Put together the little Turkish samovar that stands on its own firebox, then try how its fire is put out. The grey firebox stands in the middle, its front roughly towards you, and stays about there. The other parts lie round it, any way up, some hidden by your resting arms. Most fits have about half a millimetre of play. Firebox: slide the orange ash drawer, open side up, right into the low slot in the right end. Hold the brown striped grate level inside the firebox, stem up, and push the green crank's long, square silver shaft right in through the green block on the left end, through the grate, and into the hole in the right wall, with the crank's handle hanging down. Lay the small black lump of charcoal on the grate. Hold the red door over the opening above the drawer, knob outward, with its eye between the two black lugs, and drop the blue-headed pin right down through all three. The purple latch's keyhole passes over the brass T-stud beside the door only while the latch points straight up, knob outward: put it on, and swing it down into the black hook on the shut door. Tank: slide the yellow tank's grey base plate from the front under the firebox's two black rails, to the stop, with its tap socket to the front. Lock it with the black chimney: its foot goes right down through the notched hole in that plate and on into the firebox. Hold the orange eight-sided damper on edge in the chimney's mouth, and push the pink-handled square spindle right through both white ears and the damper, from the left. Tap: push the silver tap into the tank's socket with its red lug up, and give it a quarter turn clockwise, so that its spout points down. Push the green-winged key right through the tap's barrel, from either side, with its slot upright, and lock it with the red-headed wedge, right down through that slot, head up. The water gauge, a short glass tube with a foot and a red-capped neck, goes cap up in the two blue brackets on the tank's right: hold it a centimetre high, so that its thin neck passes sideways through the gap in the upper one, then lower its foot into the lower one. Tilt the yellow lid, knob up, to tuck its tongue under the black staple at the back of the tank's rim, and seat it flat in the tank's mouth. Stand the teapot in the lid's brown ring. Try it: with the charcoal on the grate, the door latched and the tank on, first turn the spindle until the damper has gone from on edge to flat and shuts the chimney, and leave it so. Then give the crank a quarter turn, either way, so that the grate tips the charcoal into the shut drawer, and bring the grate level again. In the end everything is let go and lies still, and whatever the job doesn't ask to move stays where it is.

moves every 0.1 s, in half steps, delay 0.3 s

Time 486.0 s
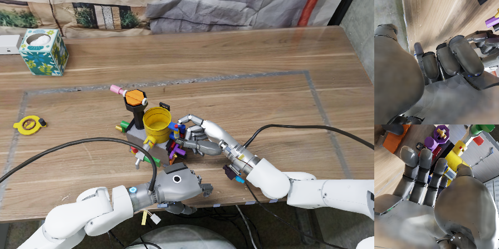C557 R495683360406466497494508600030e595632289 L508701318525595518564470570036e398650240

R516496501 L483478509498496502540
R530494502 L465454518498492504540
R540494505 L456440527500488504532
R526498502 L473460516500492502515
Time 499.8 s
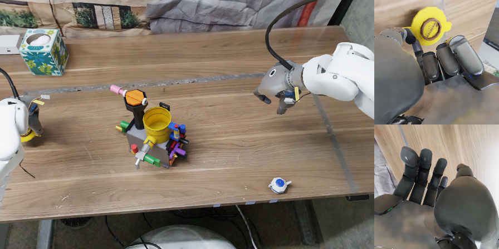C557 R560667371495599487453510588030e615617272 L389697372474594477447506585013e387637259

L533450458504526502490
L537450460504528502490
L538452462504528502490
L540452464504528502490
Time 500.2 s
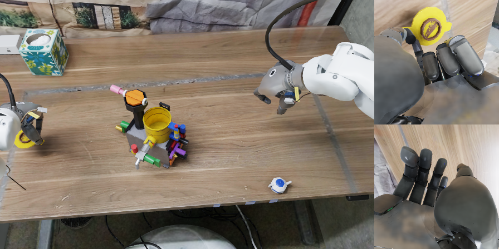C557 R560667371495599487453510588030e615617272 L397691361471594481464507593013e380631248

L542454467502526500490e480460471
L544454471502526500490
L546454473504526502490
L548454475504526502490
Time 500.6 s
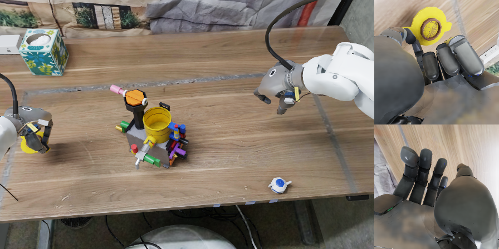C557 R560667371495599487453510588030e615617272 L406684351470594485482509598013e376624240

L552456477504528500490
L553456479504528500490e501500488
L551460481504526500490e502506494
L557460484504526500490
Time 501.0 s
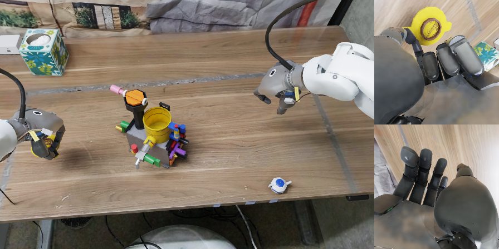C557 R560667371495599487453510588030e615617272 L417678344468594490501511599013e374620237

L557460486504528500490
L553462489504526500490
L553462493504528500490e501506522
L561462494504530500490e502510532
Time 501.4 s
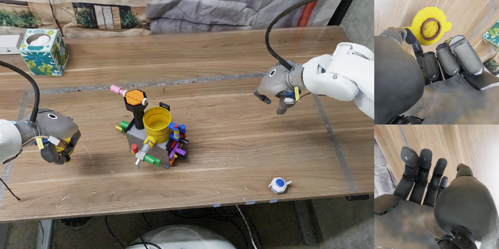C557 R560667371495599487453510588030e615617272 L429672337468595495520512597013e374619237

L556466500504524498490
L556468504504526498490
L562468502504532500490
L548474505504526500490e505510544
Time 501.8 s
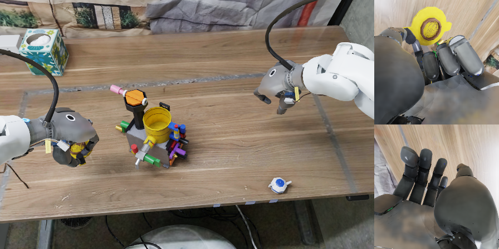C557 R560667371495599487453510588030e615617272 L440667334469595499538513592013e374619242

L550474509504528500490e511514555
L563474512502534498490
L543478517504522498490
L541482521502522498490
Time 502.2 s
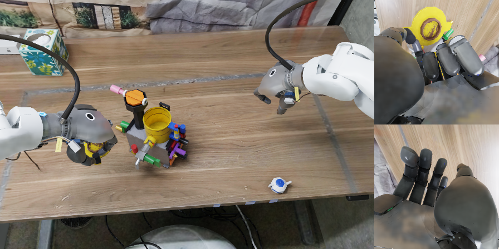C557 R560667371495599487453510588030e615617272 L449664332470595504554514583013e374619249

L551484521500532498490
L560484532502540496490e528500592
L554488539502538496490e532492594
L543496547500538498490
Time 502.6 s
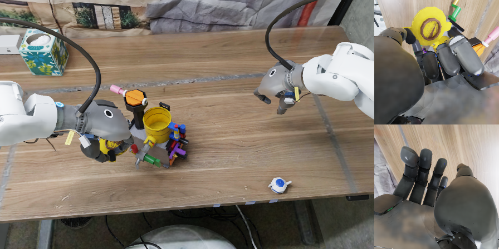C557 R560667371495599487453510588030e615617272 L461661333473596509572514568013e378622263

L539500553500538498490
L522500539502522500490
L512502537502516500490e517474547
L508504537500520498490e519470549
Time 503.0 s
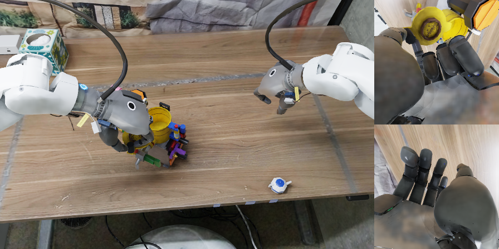C557 R560667371495599487453510588030e615617272 L470660339479597514588513545013e385622279

L508504539500518500490
L508504535502508500490
L510500529
L508498525
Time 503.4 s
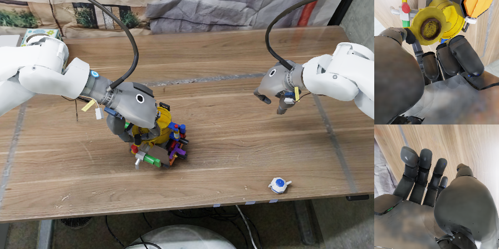C557 R560667371495599487453510588030e615617272 L472662345481597516594513533013e390619289

L509496523502502500490e507484516
L507498522e505482516
L505498522
L505498518
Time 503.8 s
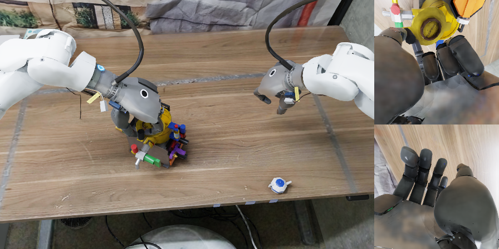C557 R560667371495599487453510588030e615617272 L473663348482597516594513532013e393619293

L505496514
L503496512
L501494508
L501494508
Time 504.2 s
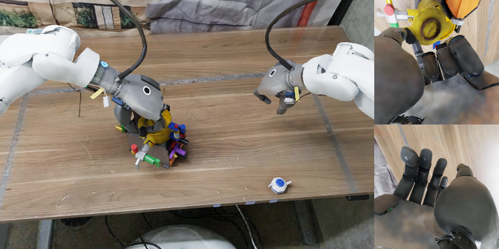C557 R560667371495599487453510588030e615617272 L474663350482597515594513531013e395617295

L501494508
L501494508
L502496506
L500496504
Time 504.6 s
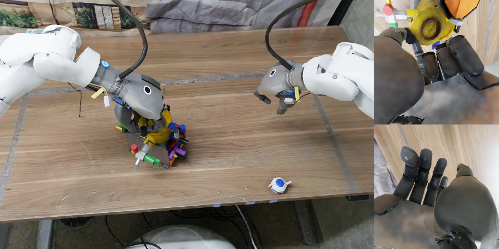C557 R560667371495599487453510588030e615617272 L474663351482597516594513531013e395617296

L500498502
hold
hold
hold
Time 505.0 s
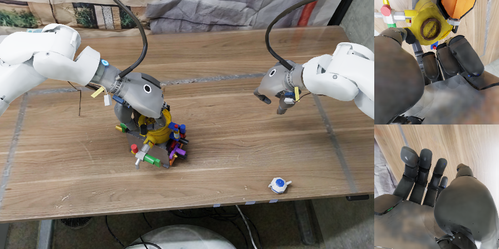C557 R560667371495599487453510588030e615617272 L474663351482597517594513531013e395617296

L502500504
L504502506500502498490
L503502508
L501504510
L503502510
L505504510
L505504510
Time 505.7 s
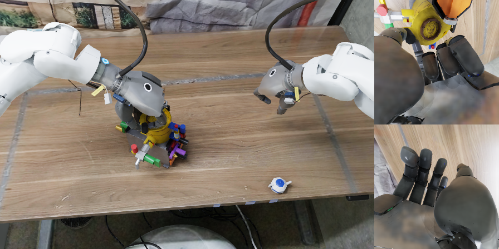C557 R560667371495599487453510588030e615617272 L475663353483597517595512530013e396617297

L505504510
L505504510
L503506508502500498490
L502508502508500497490e487506485
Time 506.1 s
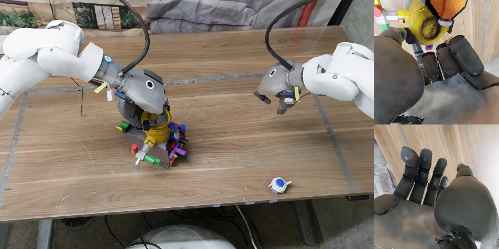C557 R560667371495599487453510588030e615617272 L476663355483597517595512530013e398617298

L498512496512500493490e476514472
L497514492514500493490
L497516492514500493490
L498516494514500493490
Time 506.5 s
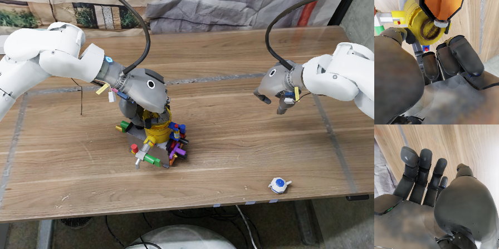C557 R560667371495599487453510588030e615617272 L477665356485596523595508531013e397618297

L498516494513500491490
L498510494506500494490
L498506496
L500504498
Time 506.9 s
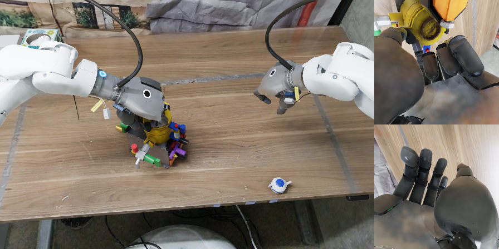C557 R560667371495599487453510588030e615617272 L476668355490594533595499530013e393622291

L500504498
L500504498
L500504498
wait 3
L498502500500500500523
L498502500500500500523
L500502500500500500516
hold
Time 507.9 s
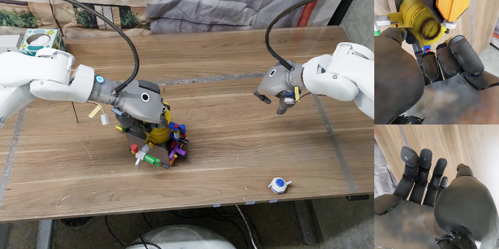C557 R560667371495599487453510588031e615617272 L476668355491594534595498531014e393624289

hold
hold
hold
hold
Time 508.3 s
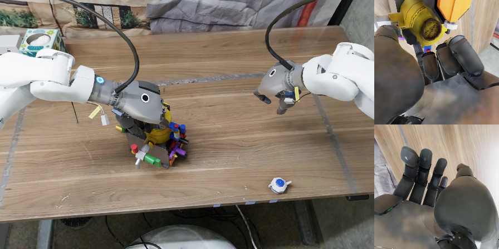C557 R560667371495599487453510588031e615617272 L476668355491594534595498531030e393624289

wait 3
R501528510500490504525 L500480498
R503556518499480510525 L500462496
R509562517498482508513 L498462498
R514562501495482510500 L496466498500496502500
R511566491493478514500 L498464496498494500500
R517558487491484509500 L498468498
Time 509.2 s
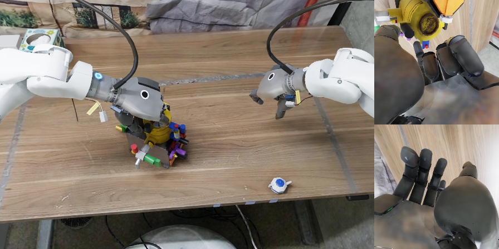C557 R560675373493599486443507582054e614618272 L476663354491594533595498531030e392622289

R518554475489488511500 L492476499494486500500
R514552467489484515500 L486480499488476497500
R520550467489488511500 L486484499490480497500
R521544457487490513500 L478492497488480497500
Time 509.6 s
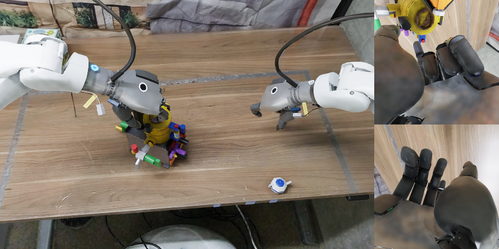C557 R561686370486597480432505573054e614619272 L476657354490595530593498536030e390619288

R517536449485490517500 L472494496486476497500
R521536451485492513500 L470498498488478497500
R523528447485494515500 L468500496488480497500
R520520441483496519500 L460502497486476497500
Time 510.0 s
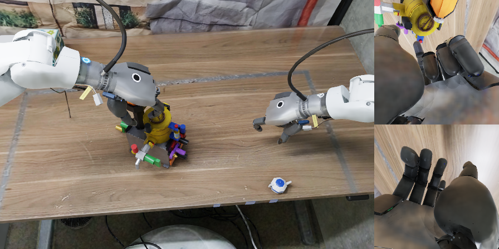C557 R564695361478593470425503566054e613620272 L472654354489597519586500551030e386618285

R523518447485498515500 L462502498488478499500
R526514443483498515500e508482501 L454506497486478499500
R526506436481500519500e510478503 L446508497484476497500
R529504446483500511500 L452510499488480499500
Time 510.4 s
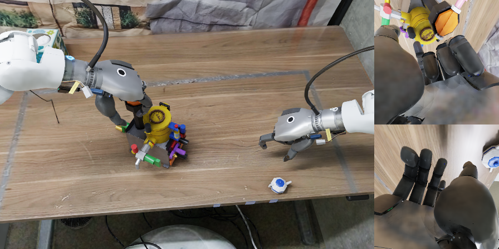C557 R567700351470587460422502563054e613620273 L466654354489599509577503564030e382617280

R518520461490502507500 L446512499486478499500
R506530466494502508500 L436514498482472497500
R502528474494500506500e502496500 L446514501486478499500
R499512486e504486506 L446516499488480499500
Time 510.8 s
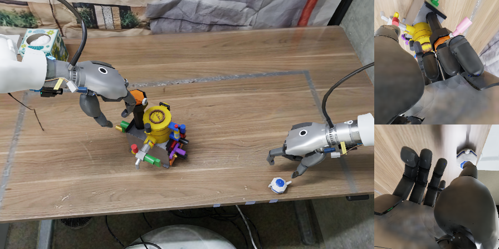C557 R570701341462579452422500562054e614618273 L457655353491600498568508573030e378614274

R506502500 L436516498484478497500
R506498502 L440516500486480499500
R504496504 L440518500486478499500
R504496504 L434520498482476497500
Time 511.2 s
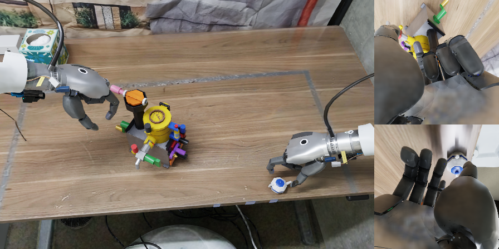C557 R570705337460576449421500562054e614618273 L446657353494599486555515582030e375612269

R504496502e508482501 L438518500486478499500e497506482
Re508482501 L440518500486478499500e499512484
R504500498 L436518500482476495500
L444516500486480497500
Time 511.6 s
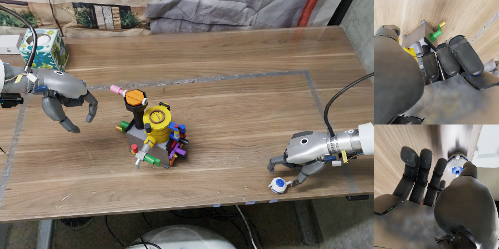C557 R570705337459576450422499562054e614617273 L434661353498597476543523588030e373610265

L448514501486480499500
L454512497486482497500
L454512499486482497500e502512494
L466510498490486499500e504516496
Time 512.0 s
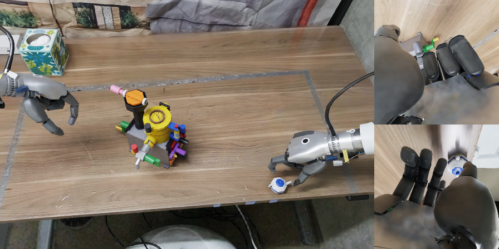C557 R571705337460576449422500562054e615616273 L425663353504595468532529590030e373611263

Re506484502 L476506500492488498500
Re506484502 L476504498492490498500
R504502498 L480506499492490498500
L482504499494492500500
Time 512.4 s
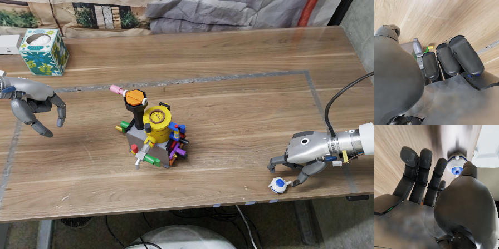C557 R570704337459576450422499562054e615615273 L417665353509591461522537590030e373612262

L484504497494492500500
L482504497492492499500
L482504497492492499500
L488502501496494500500
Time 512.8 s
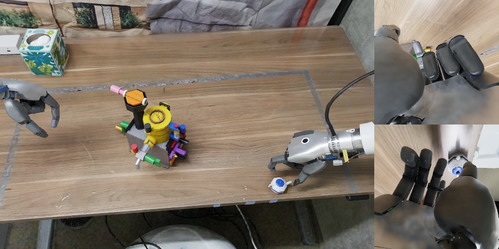C557 R571705337460576449421500562054e616614274 L413665353513590457518540590030e373612262

L496500502
hold
hold
hold
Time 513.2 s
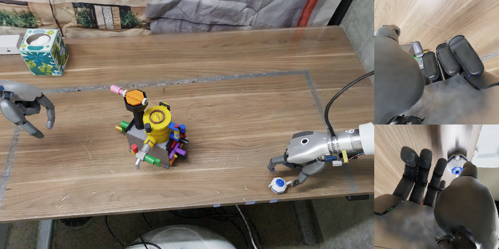C557 R571705337460576449422500562054e616614274 L411666353515588455514543589030e373612262

hold
R496516496
R492528494
R489532487
R489528487
R493524490
R493520492
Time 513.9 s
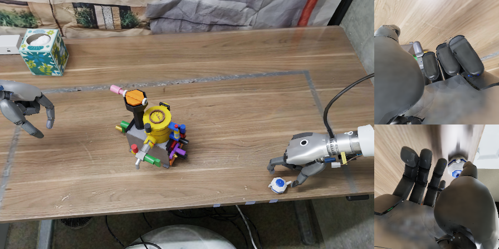C557 R570707337460577450422500562054e615615274 L411666353515588455514543589030e373612262

R495518492
R495518492
R495518492
R494516494
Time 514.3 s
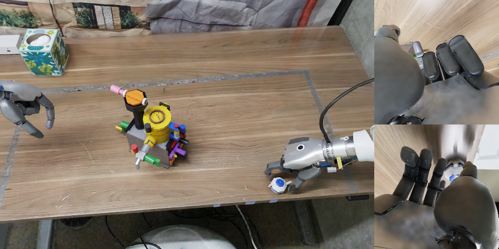C557 R569711336460577450422499562054e615617274 L411666353515588455514543589030e373612262

R496510496500500502460e500496504
R496506496500500502460e502494502
R502504496500500498465
R502504496500500498465
